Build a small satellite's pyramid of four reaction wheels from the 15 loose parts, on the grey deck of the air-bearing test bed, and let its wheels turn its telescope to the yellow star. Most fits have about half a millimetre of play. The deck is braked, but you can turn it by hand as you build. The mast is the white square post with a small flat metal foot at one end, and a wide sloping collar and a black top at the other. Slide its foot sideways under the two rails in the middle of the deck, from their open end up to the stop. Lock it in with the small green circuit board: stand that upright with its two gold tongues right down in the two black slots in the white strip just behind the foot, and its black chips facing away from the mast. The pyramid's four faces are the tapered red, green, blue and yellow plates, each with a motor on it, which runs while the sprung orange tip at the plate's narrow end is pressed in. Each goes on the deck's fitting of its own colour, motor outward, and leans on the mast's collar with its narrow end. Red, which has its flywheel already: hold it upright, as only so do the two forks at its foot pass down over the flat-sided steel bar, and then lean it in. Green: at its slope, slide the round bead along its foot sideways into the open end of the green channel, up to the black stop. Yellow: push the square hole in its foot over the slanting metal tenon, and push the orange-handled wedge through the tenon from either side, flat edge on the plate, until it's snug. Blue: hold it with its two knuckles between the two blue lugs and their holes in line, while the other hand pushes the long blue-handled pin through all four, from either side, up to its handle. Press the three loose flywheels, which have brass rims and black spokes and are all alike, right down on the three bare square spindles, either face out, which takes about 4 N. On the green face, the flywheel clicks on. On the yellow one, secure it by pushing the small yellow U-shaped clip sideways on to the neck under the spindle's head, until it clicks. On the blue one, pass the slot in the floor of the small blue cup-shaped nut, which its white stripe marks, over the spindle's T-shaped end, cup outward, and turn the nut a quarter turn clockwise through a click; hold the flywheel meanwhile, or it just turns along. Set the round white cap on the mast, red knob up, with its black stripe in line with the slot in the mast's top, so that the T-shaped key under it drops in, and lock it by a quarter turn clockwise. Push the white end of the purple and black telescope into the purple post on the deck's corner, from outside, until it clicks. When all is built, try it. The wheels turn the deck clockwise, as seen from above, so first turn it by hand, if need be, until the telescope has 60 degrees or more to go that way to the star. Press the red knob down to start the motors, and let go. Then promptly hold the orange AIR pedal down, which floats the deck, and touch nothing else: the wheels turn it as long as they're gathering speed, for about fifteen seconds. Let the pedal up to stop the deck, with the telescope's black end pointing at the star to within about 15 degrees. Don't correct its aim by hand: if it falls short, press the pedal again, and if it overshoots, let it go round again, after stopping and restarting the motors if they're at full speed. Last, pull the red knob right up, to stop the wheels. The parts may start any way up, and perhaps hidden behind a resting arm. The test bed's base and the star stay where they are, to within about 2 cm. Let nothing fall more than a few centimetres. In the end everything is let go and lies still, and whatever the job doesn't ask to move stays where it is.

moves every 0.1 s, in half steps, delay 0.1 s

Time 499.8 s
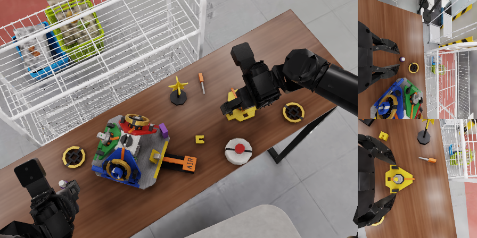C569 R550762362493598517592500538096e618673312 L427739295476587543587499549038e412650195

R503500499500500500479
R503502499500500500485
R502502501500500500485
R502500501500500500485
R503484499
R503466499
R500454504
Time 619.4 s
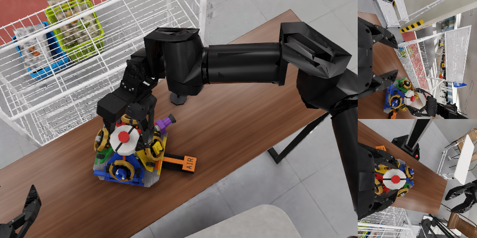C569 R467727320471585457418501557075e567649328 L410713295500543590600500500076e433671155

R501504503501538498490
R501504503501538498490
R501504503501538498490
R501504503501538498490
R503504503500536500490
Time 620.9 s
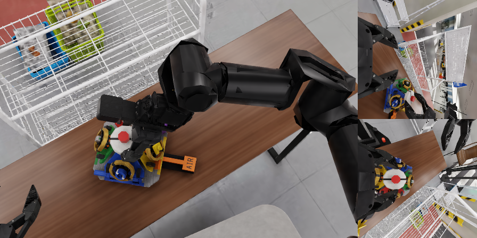C569 R466727323450586501504501600075e572667324 L410713295500543590600500500076e433671155

R503504503499524497490
R502504501499512497490
R503504499
R503504499
R503504499
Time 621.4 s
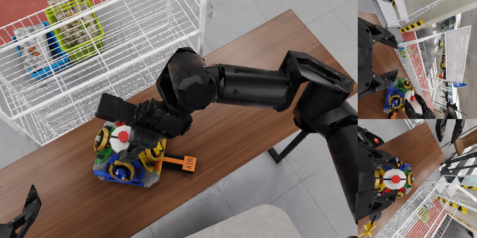C569 R466727324451587508517501598075e572668323 L410713295500543590600500500076e433671155

R503504499
R503504499
R503504499
R503504499
R503504499
R503504499
R503504499
R503504499
R503504499
R503504499500500500514
R503504499500500500513
R503502499498500499511
R499496502499500502505
R498496504
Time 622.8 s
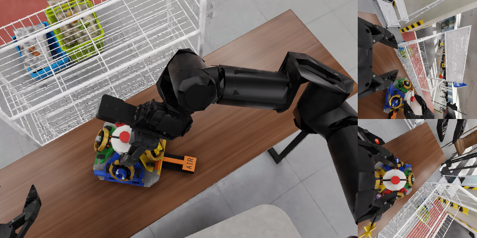C569 R466728323451587507517502599086e572668323 L410713295500543590600500500076e433671155

hold
hold
hold
R504490500
R512480498
R522464500
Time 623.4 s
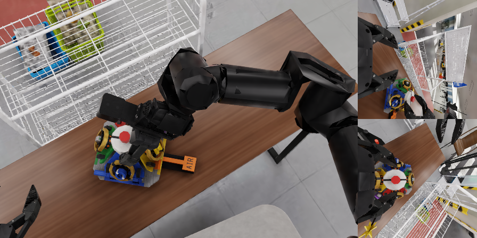C569 R467726323451587507517502598087e573668324 L410713295500543590600500500076e433671155

R528452501e525464519
R540462508504516500500e541474515
R553478513506530500500
R554504505504532502460
R550518505504534502460
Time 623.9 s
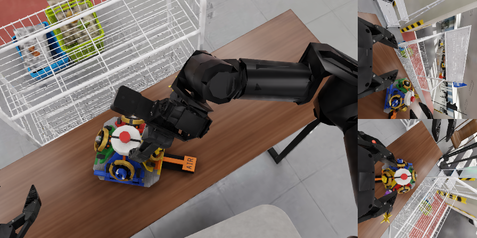C569 R477718324452586516531500595084e582665325 L410713295500543590600500500076e433671155

R543522500503534503460
R539524499505534504460
R539526501504534506460
R537528500503534508460e543522481
R540532503505534509472e543520481
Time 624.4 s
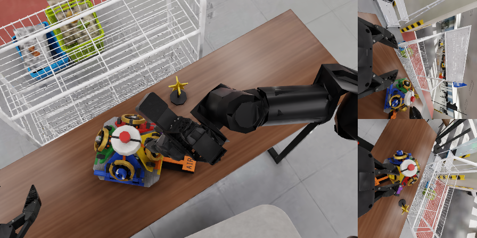C569 R487723327456583535561498580021e594673321 L410713295500543590600500500076e433671155

R540534501505532509487
R538540503503530508500
R533542505501526507500
R523532501501514503500
R509528504
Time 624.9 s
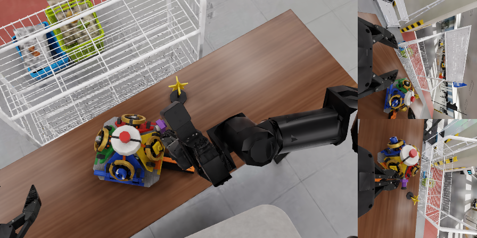C569 R495730330461577550580501561000e602679315 L410713295500543590600500500076e433671155

R497524512500502500500e499496502
R497526514499504502500e497496503
R498514510
R499512508
R494512508
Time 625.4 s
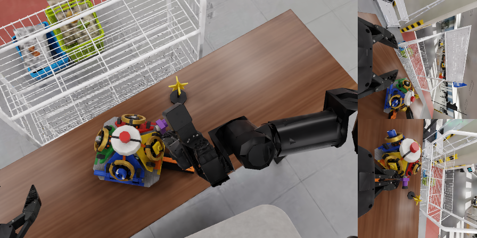C569 R495735332462577551581502559000e603679314 L410713295500543590600500500076e433671155

R494514508
R493512506
R493512506
R492510503
R496506500
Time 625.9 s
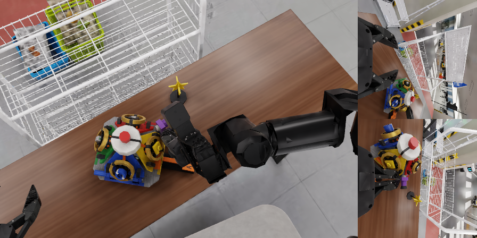C569 R494738334462577551581502558000e602680314 L410713295500543590600500500076e433671155

hold
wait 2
R492500503501496498500
R490498509
R487496516502488501500
R488498519501480503500
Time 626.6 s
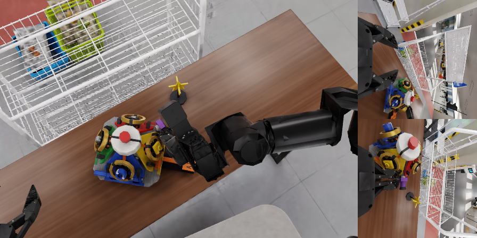C569 R493739335461577550579501561000e601679315 L410713295500543590600500500076e433671155

R486496529501474503500
R483496532500468500500
R478496532502466501500
R476496531502466501500
R475496529500466500500
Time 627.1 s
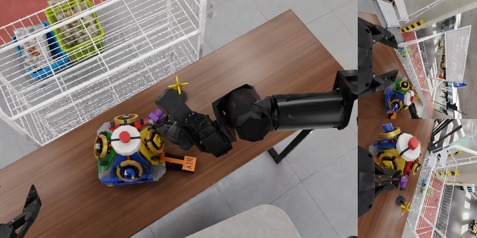C569 R488739341448577537559501581000e603672319 L410713295500543590600500500076e433671155

R473496528500464500500
R472496525502466501500
R469494524502466501500
R467494521502466501500
R466494519502466501500
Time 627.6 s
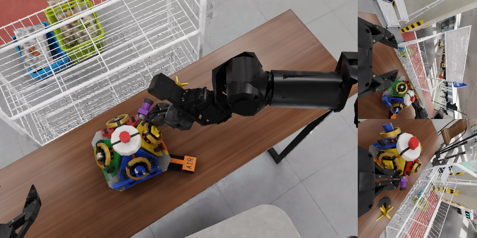C569 R481739346439577518529501596000e599665323 L410713295500543590600500500076e433671155

R465496516501466503500
R463494515499466502500
R463496511500466500500
R461494510502466501500
R460494507502464501500
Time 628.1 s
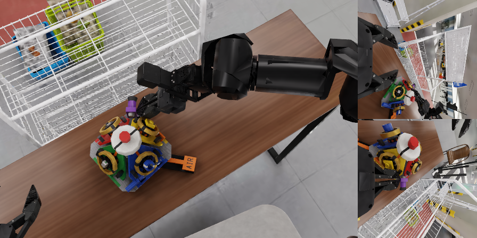C569 R473739348436577497497502600000e589661327 L410713295500543590600500500076e433671155

R461496506501464503500
R460496503501466503500
R462496502502466501500
R462496497502464501500
R463496496499468502500
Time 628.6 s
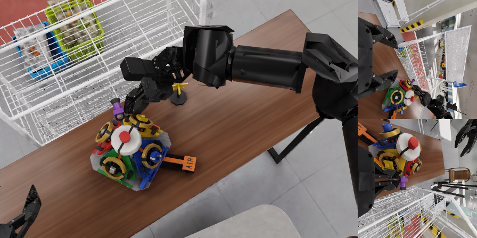C569 R465739348440577476464501593000e575659327 L410713295500543590600500500076e433671155

R475496498499480502500
R479498498502484501500
R480498496502482501500
R479498493500484500500
R481498492499486502500
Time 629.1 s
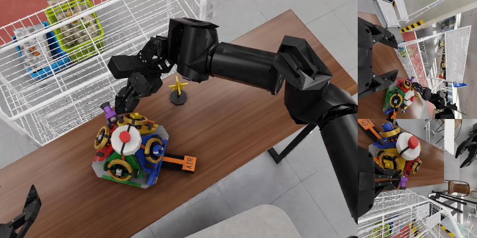C569 R459739347446576465447501585000e562660324 L410713295500543590600500500076e433671155

R483498493501486503500
R483498493500484500500
R484500491500486500500
R485500494499494502500
R494500498
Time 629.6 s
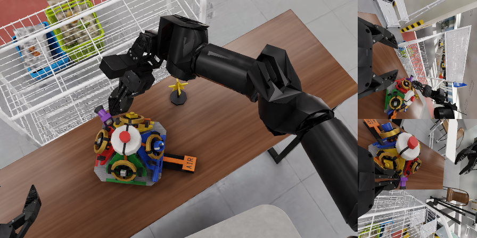C569 R456738346451576459437501577000e550661319 L410713295500543590600500500076e433671154

hold
hold
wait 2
R507490505 L516488493499504502500
R516482513 L529474486497506503500
R525464523 L551472502491514505460
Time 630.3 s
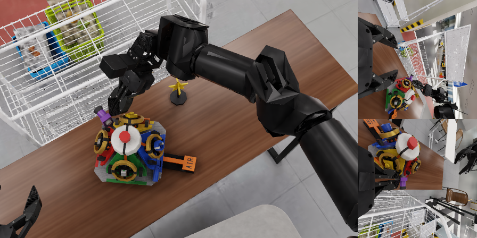C569 R456738346450576458436501577000e550660319 L412712294501544590600501499076e432669154

R530452527 L563478520488522508460
R521458522 L552484521491518507460
R526456515502504496500 L542490519491516507460
R537446511499510491500 L545494521489520506461
R541438517501510492500 L544490525491522507472
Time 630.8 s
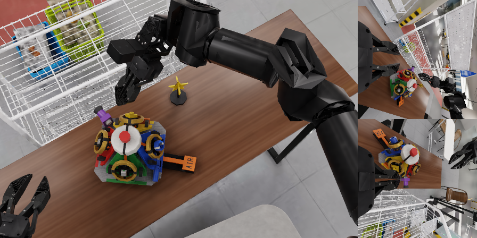C569 R463727350451577459439503579000e560654325 L425708297512552584598505483021e425662159

R545460490500514489500 L540496523489522506487
R554480468499520487500 L540498523488524508500
R550490462499516487500 L532494522491520507500
R548492461499518487500 L540488529492524503500
R554494457498524484500 L545490532489530506500
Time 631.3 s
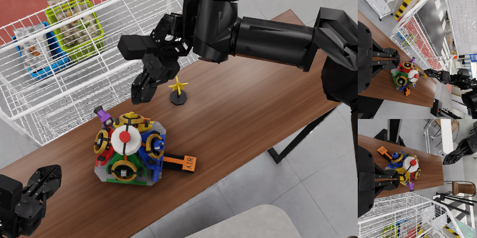C569 R475720346453581465453510588000e578645330 L435707302526562574592508462000e419659172

R538494470498516488500 L531490526494518504500
R536494471500518489500 L532488526495520502500
R548498468500528485500 L544498529490530504500
R555496460499530482500 L556494538490534504500
R552496459500530485500 L556494536490534504500
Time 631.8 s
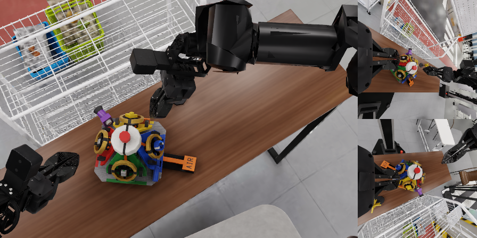C569 R487720336458587474476517595000e588643330 L446706309540569561580507440000e417666189

R553500459500530485500 L558498539490534503500
R555504462500532485500 L559500540490534503500
R531502478499518491500 L533500524495520502500
R529506482500516494500 L533500524497518501500
R540508475501526492500 L547506532494524500500
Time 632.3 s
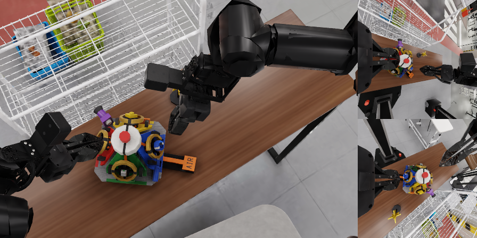C569 R498720327463591483501519598000e594645330 L459706317552574543561504421000e417666208

R540510477499520491500 L549504529494520498500
R540516477499522491500e533488494 L531512524498512499500
R548524468500530489500e545488490 L530522523497510501500
R541520480502520490500 L525518512498508499500
R531532482503518493500 L508506506
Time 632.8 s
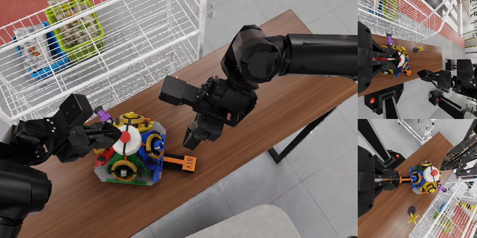C569 R508723320467594491524518595000e602645328 L469709323558575533549501413000e420667220

R532548481503526493500
R536548476499520493500
R523548481498516495500
R512550492502516496500
R513552488500514494500
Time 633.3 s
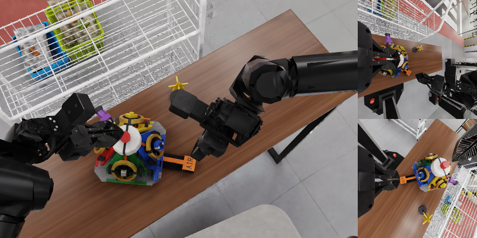C569 R513733316470595498542515590000e607649326 L470709324558574533549501413000e421667220

R510542491500512496500
R505528493499508497500
R502524494
R499522497
R500520500
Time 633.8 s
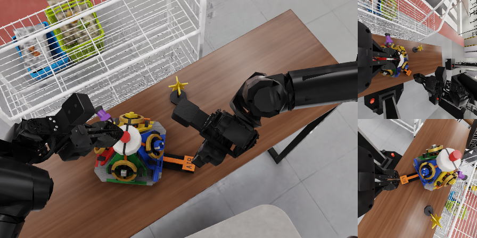C569 R514741314472596500548514586000e607653325 L470709324558574533549501413000e421667220

R500518500
R498518499
R498518499
R498518499501502498500
R500512500
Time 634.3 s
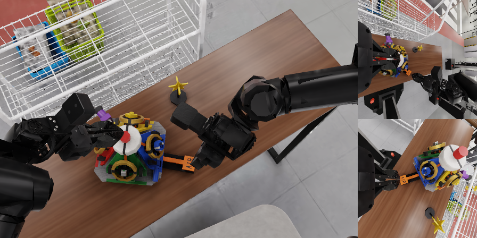C569 R514745314472596500549514586000e606655325 L470709324558574533549501413000e421667220

R502506501
R503502503
R501502503
R501502503
R501502503
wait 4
R497508503 L501512498
R494516504500498500500 L502526496
R493520501 L502528496500498500500
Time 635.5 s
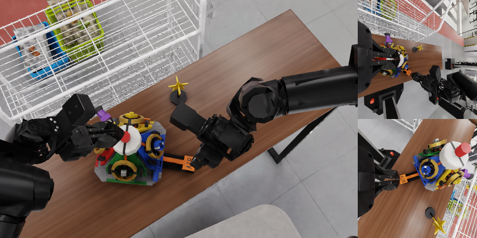C569 R513747315473596501549513586000e605656325 L470711324558574533548501413000e421668220

R495520502500498500500 L499524497
R495518502499498502500 L498514499
R494516500 L498508499
R496512500498498499500 L498506499
R499506497 L498506499
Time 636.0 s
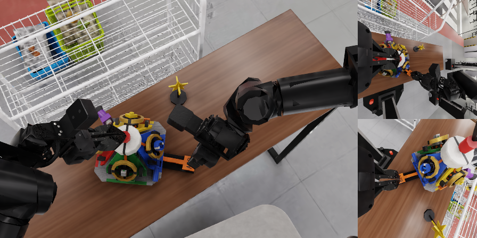C569 R512751316472596500548513587000e603657325 L471714323558574533549501413000e421670219

L498508499
L496510498
L496512498
L496512498
L496514498
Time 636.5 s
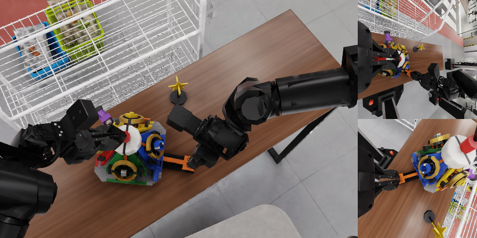C569 R511752316472596500547514587000e603658325 L471715323559574534549501413000e421670219

L496516498
L496516498
L495518496
L495518496
L495518496
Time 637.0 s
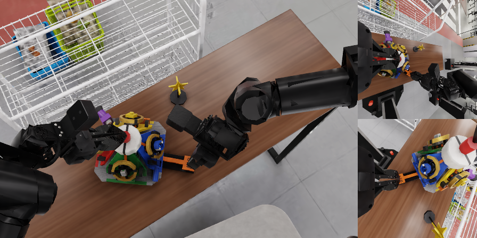C569 R512752316472596500547514587000e603658325 L471715324559574534548502413000e422670219

L495516496
L495516496
L495516496
L495514496
L495514496
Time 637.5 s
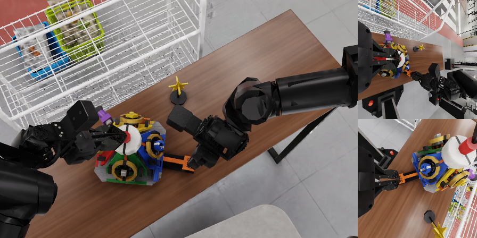C569 R512752316472596500547514587000e603658325 L471716324559574534548502413000e422670219

L495514496
L495514496
L495514496
L495514496
L495514496
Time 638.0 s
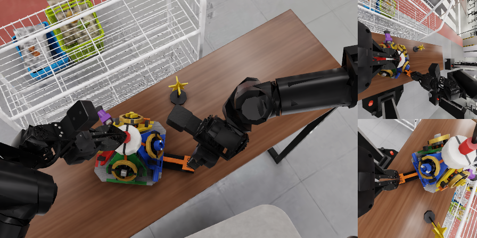C569 R512752316472596500547514587000e603658325 L471716324559574534548502413000e422670219

L495514496
L495514496
L495498496
L495484496
L497482497
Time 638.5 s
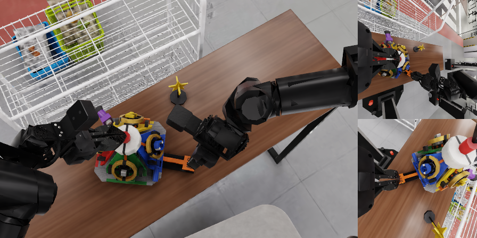C569 R512752316472596500547514587000e603658325 L470715323558574534549501413000e421670219

R499506502 L500478500
R499510502 L500478500
R500512500 L500478500
R498510495 L500480500
R499508497 L501486498
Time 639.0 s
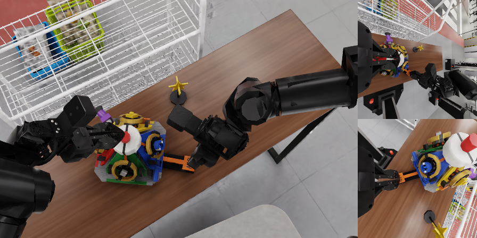C569 R512753316472596500547514587000e603658325 L470711323558574533549501413000e421668220

R500512496 L500492500
R499516497
R500518496
R502512496
R502506496
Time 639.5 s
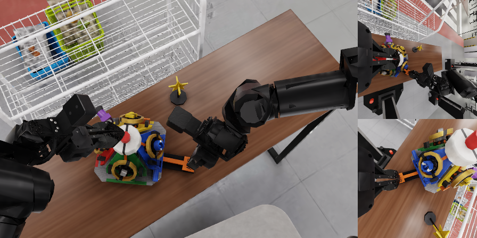C569 R511755316472596500547514587000e602659325 L470709323558574533549501413000e421667220

R502504496
R502504496
R501504498
R501504498
hold
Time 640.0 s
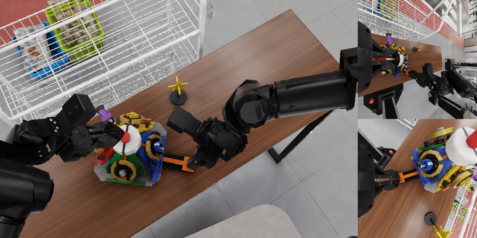C569 R511756316472596500547514587000e602659325 L470709323558574533549501413000e421667220

hold
hold
hold
hold
hold
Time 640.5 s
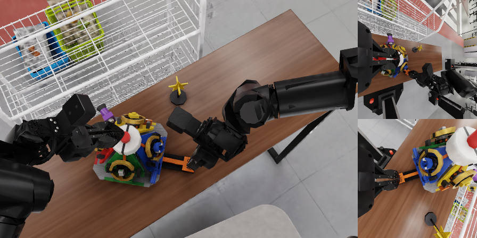C569 R511756316472596500547514587000e602659325 L470709323558574533549501413000e421667220

hold
hold
hold
hold
hold
